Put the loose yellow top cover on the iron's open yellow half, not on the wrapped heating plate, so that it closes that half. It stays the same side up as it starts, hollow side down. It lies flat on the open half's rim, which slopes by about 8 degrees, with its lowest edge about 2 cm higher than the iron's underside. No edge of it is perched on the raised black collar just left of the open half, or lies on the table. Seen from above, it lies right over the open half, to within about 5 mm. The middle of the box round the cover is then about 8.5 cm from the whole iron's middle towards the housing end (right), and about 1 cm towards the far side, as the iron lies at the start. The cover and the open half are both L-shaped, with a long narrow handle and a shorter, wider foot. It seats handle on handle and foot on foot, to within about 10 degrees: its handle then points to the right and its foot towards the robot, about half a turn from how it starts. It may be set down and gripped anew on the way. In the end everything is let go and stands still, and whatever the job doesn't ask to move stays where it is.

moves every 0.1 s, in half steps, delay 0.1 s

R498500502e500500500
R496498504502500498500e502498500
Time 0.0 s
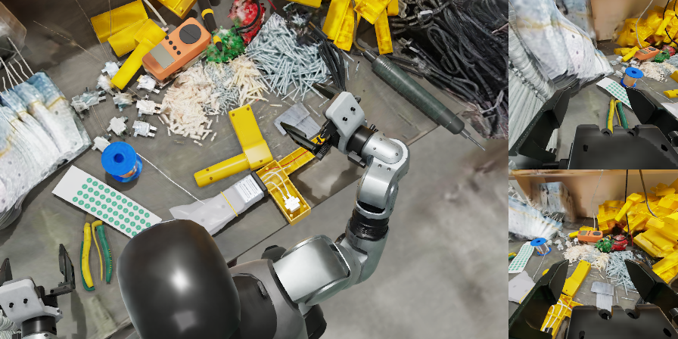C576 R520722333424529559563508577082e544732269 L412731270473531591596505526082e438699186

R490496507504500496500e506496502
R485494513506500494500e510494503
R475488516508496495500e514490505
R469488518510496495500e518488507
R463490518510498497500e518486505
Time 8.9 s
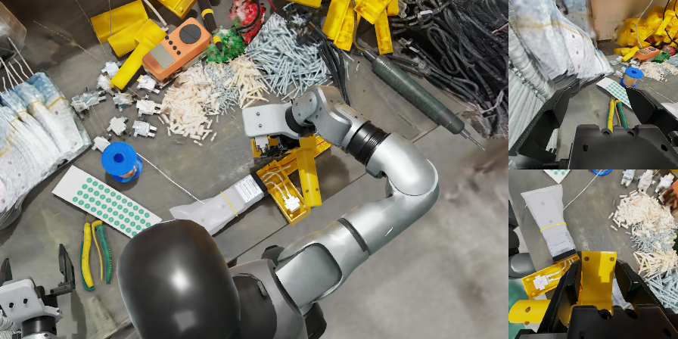C576 R504745322449585488484505599044e556693292 L412731270473531591596505526082e438699186

R523498479502454498490
R521500479502454500490
R519498481502454500490
R517498481502454500490
R519498481502454500490
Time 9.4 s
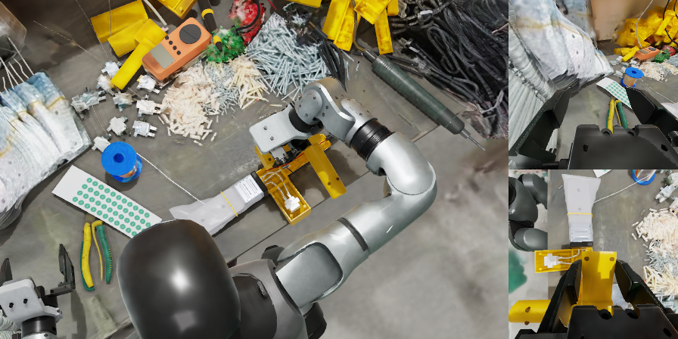C576 R508744317456585471450504587044e556694293 L412731270473531591596505526082e438699186

R519500481502456500490
R519500481502456498490
R519500481502454498490e489496513
R519500481500454500490e487492515
R521500481500456500490
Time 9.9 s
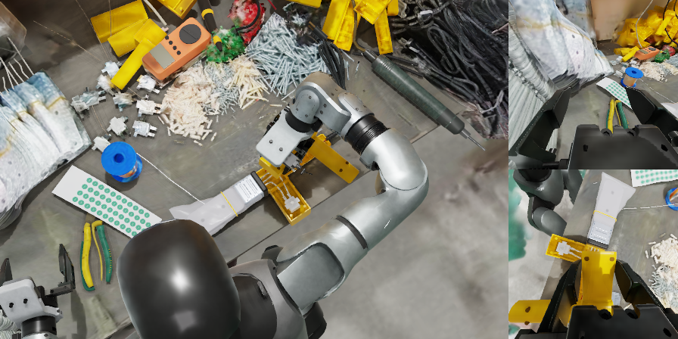C576 R510744312469586459423502564044e553696295 L412731270473531591596505526082e438699186

R520502477496456500490
R515500479498456500490
R517500479498456500490
R524504475496458498490
R522502477496458498490
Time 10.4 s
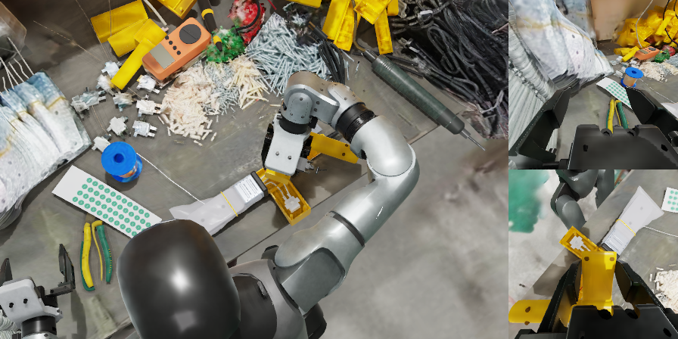C576 R512744308485586451405501532044e549693299 L412731270473531591596505526082e438699186

R521502479496458498490
R521502481496458498490
R519504479494458498490
R513504487496474500490
R513504487496474500490
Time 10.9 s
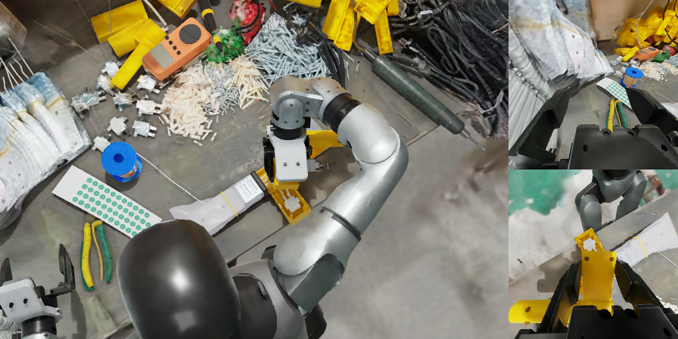C576 R515743304503586449400502498044e545690303 L412731269473531591596505526082e438699186

R513502489498468500490
R513500491500456498490
R513502491500454498490
R515504491498454498490
R513502491498456498490
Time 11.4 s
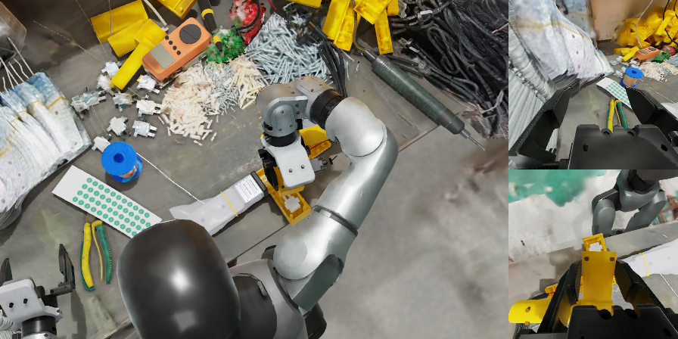C576 R517743302517586452405502470044e541688305 L412731269473531591596505526082e438699186

R510502497500472498490
R508502499500488498490
R504502500
hold
hold
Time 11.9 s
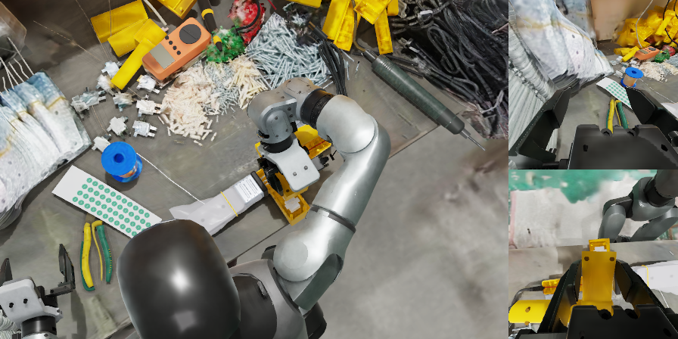C576 R518744301525586455411503455044e538688306 L412731269473531591596505526082e438699186

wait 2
R502502494498498500490
R505502490496498498490
R507502484496496498490
R507504482496496496490
R507504486496496496490e492486503
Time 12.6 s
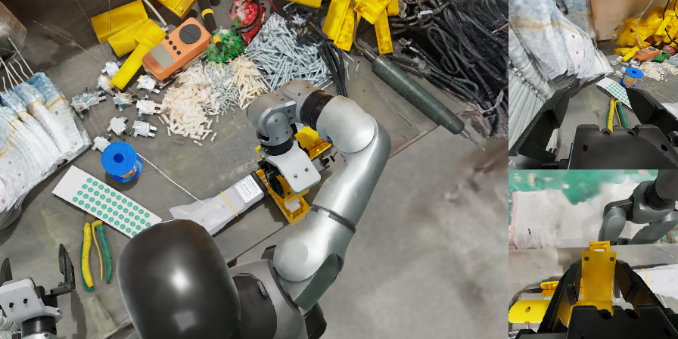C576 R519744300527585454412503453044e538688306 L412731269473531591596505526082e438699186

R507504488496496498490e488486505
R511506487494494496490
R513510481492496493490
R507506486494496496490
R505508488494494496490
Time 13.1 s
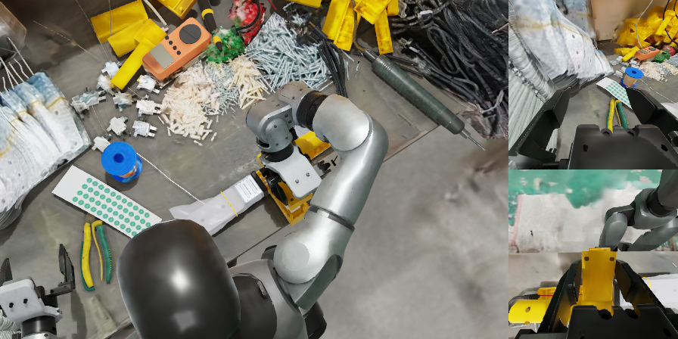C576 R520745297530583453413503450044e537686307 L412731269473531591596505526082e438699186

R505510488494494496490e482496507
R505510488494494496490e479494509
R509512491496494494490
R507516490496496494490
R502512494
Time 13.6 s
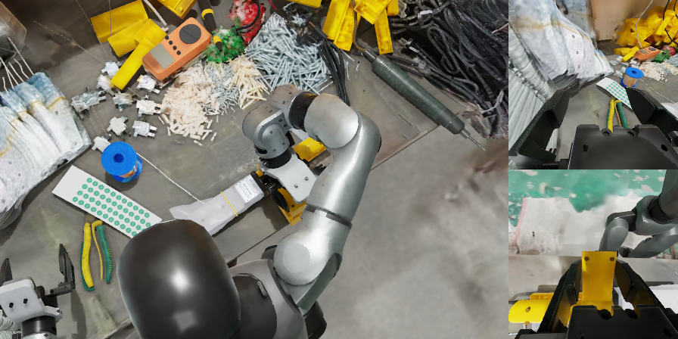C576 R521747295535580451416503446044e534686308 L412731269473531591596505526082e438699186

R502512498
R500512500
R498512500
R498512500
R500510500
